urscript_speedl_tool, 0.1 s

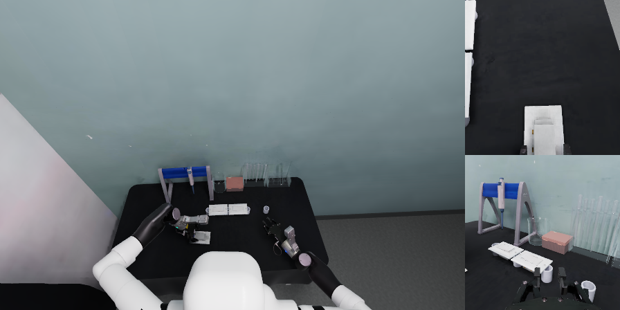R 188 1114 512, -60 0 80, 80 0 60, 26. L -201 1208 479, 41 91 -1, -2 0 -100, 54. Camera 1265, 0 75 67, 100 0 0

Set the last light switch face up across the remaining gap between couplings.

speedl(in_tool([0.000, 0.000, 0.000, 0.00, 0.00, 0.00]), a=5) # right
rq_move(166) # right
speedl(in_tool([-0.011, -0.003, 0.049, 0.00, 0.00, 0.00]), a=5) # left
rq_move(53) # left
